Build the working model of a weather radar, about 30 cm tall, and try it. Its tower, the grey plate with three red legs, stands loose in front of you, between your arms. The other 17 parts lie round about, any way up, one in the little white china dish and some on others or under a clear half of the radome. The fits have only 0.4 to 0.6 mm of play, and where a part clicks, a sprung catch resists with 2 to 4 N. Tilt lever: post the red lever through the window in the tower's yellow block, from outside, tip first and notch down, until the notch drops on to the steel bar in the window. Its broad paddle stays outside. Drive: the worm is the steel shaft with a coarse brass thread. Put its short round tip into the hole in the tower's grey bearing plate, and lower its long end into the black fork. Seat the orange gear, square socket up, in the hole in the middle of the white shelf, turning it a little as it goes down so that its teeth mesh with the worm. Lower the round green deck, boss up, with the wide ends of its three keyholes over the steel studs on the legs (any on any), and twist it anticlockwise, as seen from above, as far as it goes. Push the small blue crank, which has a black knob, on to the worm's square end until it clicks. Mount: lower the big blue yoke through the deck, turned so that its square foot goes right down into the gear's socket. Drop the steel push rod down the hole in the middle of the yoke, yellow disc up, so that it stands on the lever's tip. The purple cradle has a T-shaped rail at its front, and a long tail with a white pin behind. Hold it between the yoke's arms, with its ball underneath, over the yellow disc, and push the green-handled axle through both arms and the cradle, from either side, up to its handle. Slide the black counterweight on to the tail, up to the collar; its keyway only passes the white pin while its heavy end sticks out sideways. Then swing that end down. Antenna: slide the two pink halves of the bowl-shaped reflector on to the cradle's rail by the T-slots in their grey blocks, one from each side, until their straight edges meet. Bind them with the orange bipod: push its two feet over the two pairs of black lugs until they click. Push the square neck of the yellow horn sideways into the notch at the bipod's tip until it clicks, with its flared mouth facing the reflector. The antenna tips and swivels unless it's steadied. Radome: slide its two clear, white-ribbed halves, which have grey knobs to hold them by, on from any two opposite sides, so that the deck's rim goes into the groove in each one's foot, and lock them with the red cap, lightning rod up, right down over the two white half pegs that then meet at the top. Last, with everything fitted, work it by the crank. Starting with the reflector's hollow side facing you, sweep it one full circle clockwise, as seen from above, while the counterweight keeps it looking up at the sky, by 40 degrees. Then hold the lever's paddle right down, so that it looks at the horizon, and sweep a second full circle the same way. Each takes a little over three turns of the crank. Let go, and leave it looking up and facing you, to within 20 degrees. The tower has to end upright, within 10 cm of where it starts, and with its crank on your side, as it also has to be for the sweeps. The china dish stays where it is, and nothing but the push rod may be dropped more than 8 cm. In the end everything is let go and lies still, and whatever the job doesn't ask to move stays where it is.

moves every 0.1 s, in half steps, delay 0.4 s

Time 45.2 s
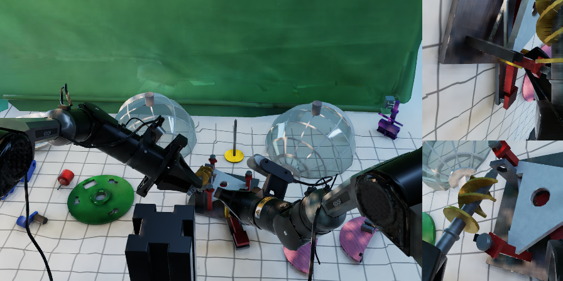C540 R513669407457554572580560503000 L498657404581558491558420515012

R505524488492500496500
R505522488492500496500
R503522488492500496500
R503522490494500496500
R503520490494500496500
R503518490494500496500
R503518490494500496500 L500506500
R503518490494500496500 L498510502502498500490
R504516492494500496500 L498516502
R504518492496500496500 L498522502
R504516492496500496500 L498520502
R504516492496500496500 L498518502
R504518492494498496500 L498518500
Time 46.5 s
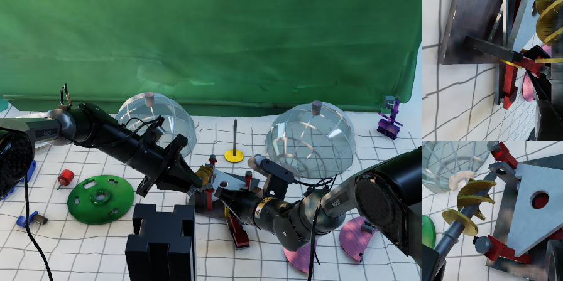C540 R513669407457554573580560503000 L498657404582557492558420514012

R504518492494498496500 L498518500
R503518490494498496500 L498518500
R503516490496498496500 L498516500
R504516492496498496500 L498514500
R502516492496498496500 L498508500
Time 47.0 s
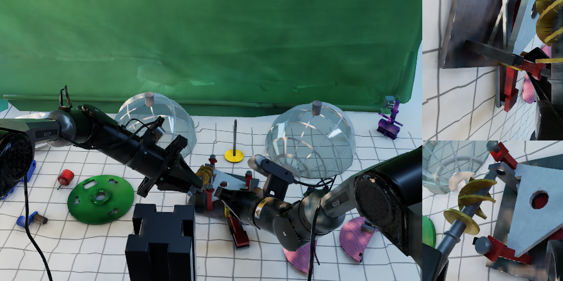C540 R513669407457554573580561502000 L498658404582557492558419513012

R504516492496498496500
R503518490494498494500
R503518490494498494500
R503518490496498494500
R504516492496498496500 L500502500504500498490
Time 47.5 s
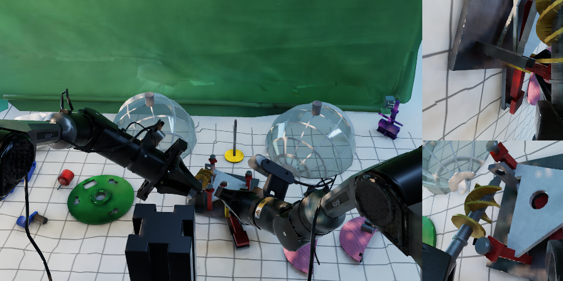C540 R513669407457554573580561502000 L498660404581558493558420514012

R504516492496498496500 L498506502506500496490
R504516492496498496500 L500508502510500495490
R503518490496498494500 L500508504514500495490
R503518490494498494500 L500508504514500495490
R504518492494498494500 L500506504514500495490
R504518492496498496500 L500504506512500495490
R503516490496498496500 L500502506512500497490
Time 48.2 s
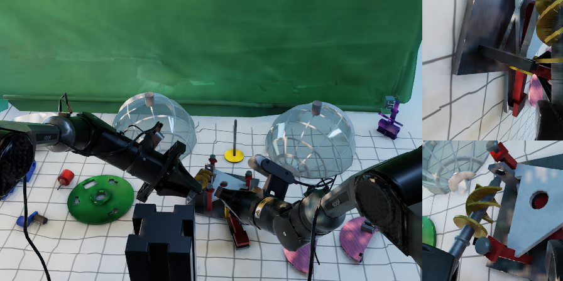C540 R513669407457554573580561502000 L497661405583556495556418512012

R504516492496498496500 L500502506512500497490
R504518492494498494500 L500504504510500497490
R504518492494498496500 L500502504508500498490
R503518490494498496500 L498502506508500498490
R503516490496498496500 L498500506506500498490
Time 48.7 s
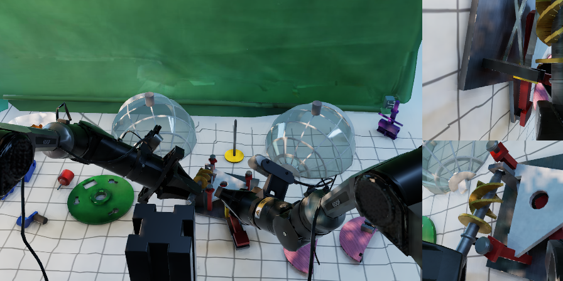C540 R513669407457554573580561502000 L497663406584554500554416504012

R504516492496498494500 L498498506
R502516492496498494500 L498498506
R502516492496498494500 L498496504
R503516490496498494500 L498496504
R504516492496498496500 L498496504
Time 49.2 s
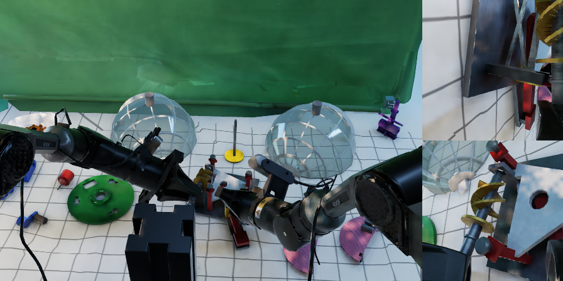C540 R513669407457554573579561502000 L497664406585553501553415500012

R504518492496498496500 L500500504
R504516492496500496500 L504502504504498500490
R503518490494500496500 L506502504
R503518490494498494500 L506504504506500500490
R503518490496498494500 L506502504
R504516492496498496500 L504502502
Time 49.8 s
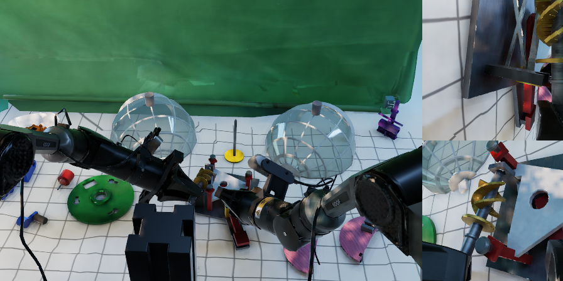C540 R513669407457554573580561502000 L498664406585553501553415500012

R504516492496498496500
R504518492494500496500
R504518492494500496500
R503518490494498496500
R503516490496498496500
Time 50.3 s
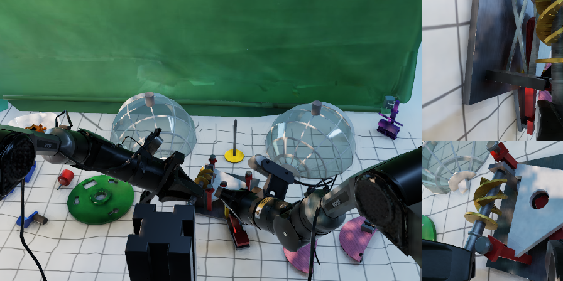C540 R513669407457554573580560502000 L498664406585552503552415498012

R504516492496500496500
R502516492496498496500 L502502500502500500490
R504516492496498494500 L502504502506500500490
R503518490494498494500 L502504502
R503518490494498494500
R504516492496498496500 L502504500506502498490
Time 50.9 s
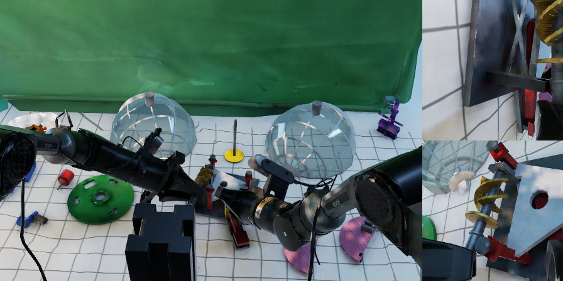C540 R513669407457554573579561502000 L498664407585553504553415498012

R504516492496498496500 L502508500510502495490
R504516492496498496500 L502510500512500495490
R503518490494500494500 L502510500514500495490
R503518490494500494500 L502510500514500495490
R503518490496498494500 L502510498514500495490
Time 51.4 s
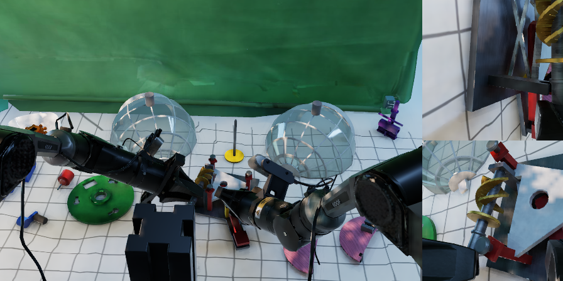C540 R513669407457554573579561502000 L498665407585552505552415495012

R504516492496498496500 L502506498508500498490
R504516492496498496500
R504516492494498496500
R503518490494498496500
R503518490494498496500
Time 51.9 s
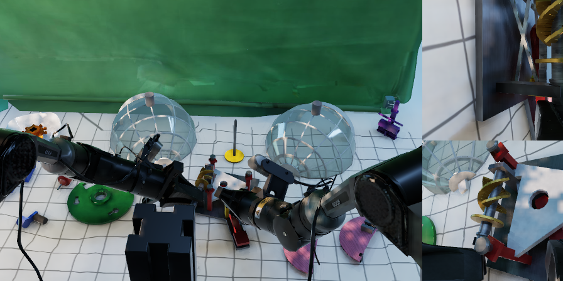C540 R513669407457554573580560502000 L498667407587549510550414487012

R504516492496498494500
R504516492496498494500
R503516490496498494500
R505494486496498494500 L500500500500502500514
R509472479496498494500 L500500498500502500512
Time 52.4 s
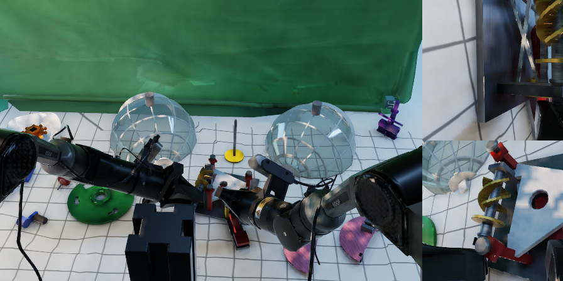C540 R513669407457554573579561502000 L498667407587549511550414486012

R511454475496498496500 L494496498500500500509
R511436477 L486494499
R504440492 L470484498
R492442506510498503500 L456476494
R489450513512498505500 L443472489
R489452515512498505500 L441472483
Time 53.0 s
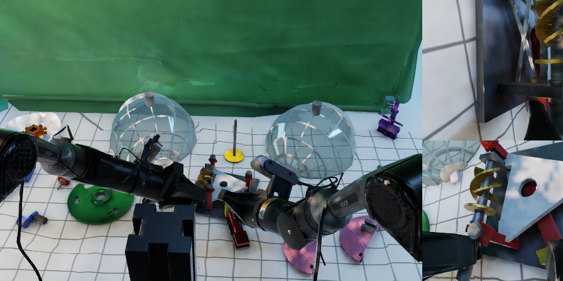C540 R516669402460561568582557497000 L498667407587548511550414486023

R489452517514498507500 L451480481
R487450517514498507500 L461484480
R489458515512498505500 L477494481
R489468513510498505500 L487500485
R491478511508498504500 L495504486
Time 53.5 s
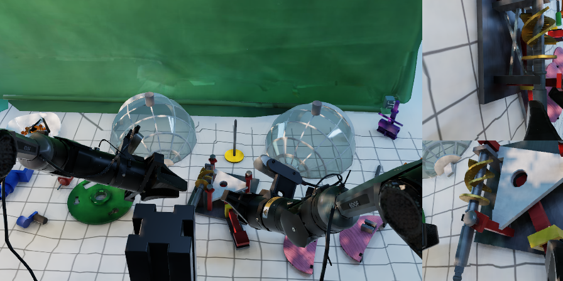C540 R517668401461563567583556497000 L489661408587547513549414486023

R494486508 L495504488
R498494504 L495504488
L497504488
L497502490
L498502494
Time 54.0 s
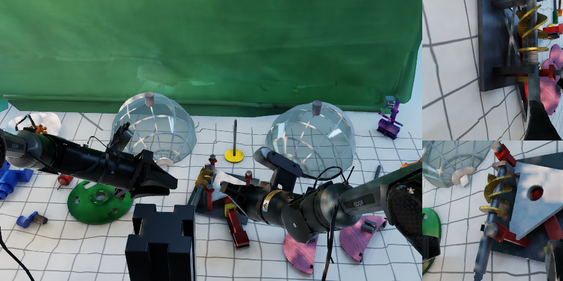C540 R516662403459558570582558500000 L486660407587547513549414485023

hold
hold
hold
hold
L493494510502502504500
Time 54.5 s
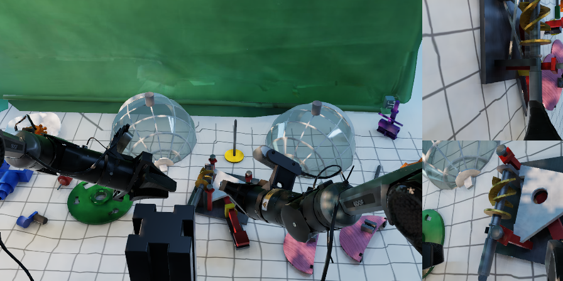C540 R515662403458557570581558501000 L485660405587548511549414486023

L485490519504502506500
L464486542509502516510
L445484561513502523510
L418488583516500533513
L399498596518496541508
L383510598516492545512
L377516599516490545508
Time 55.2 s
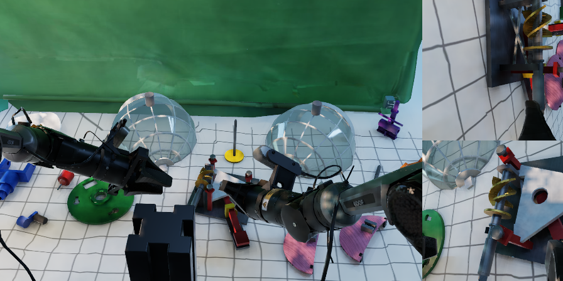C540 R515662403458557570581558501000 L480658410584554512555418482032

L371516599518486545507
L367514597518484545500
L363506594518482545500
L359500590518480543500
L354494584518478543500
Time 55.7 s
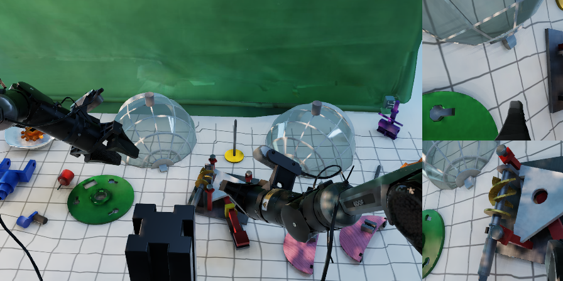C540 R515662403458557570581558501000 L457658429564573522576440475049

L352490580520478541500
L352490574520476541500
L350492570520476541500
L363496562520476537500
L377498553520478533500
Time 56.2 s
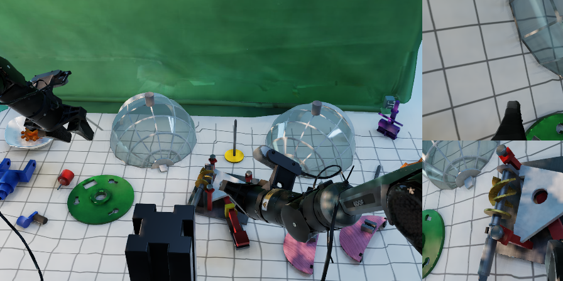C540 R515662403458557570581558501000 L429657445537586536593469479050

L408498543515484525500
L434498536513488517500
L463496526511494509500
L481496519508496506500
L491494517508498504500
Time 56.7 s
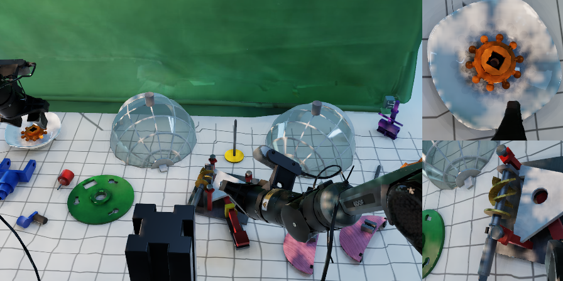C540 R515662403458557570581558501000 L402657454510588547599494491050

L495494516508498504500
L495494516508498502500
L495494516506498502500
L497496512
L498498508
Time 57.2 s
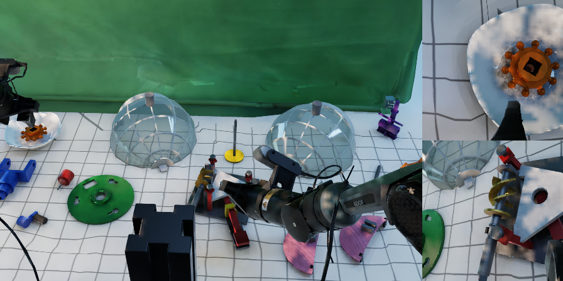C540 R515662403458557570581558501000 L398658455506587549600498493050

L500498504
hold
hold
hold
L504506504
